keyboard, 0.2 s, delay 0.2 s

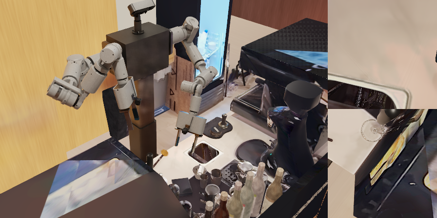R -129 864 1164, 21 95 -23, -17 -20 -97, 94. L 111 1191 1379, -23 86 -45, -80 9 59, 94. Base. Camera 1282, 0 56 83, 100 0 0

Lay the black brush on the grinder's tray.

L> a47 w5 k2 q1 j4
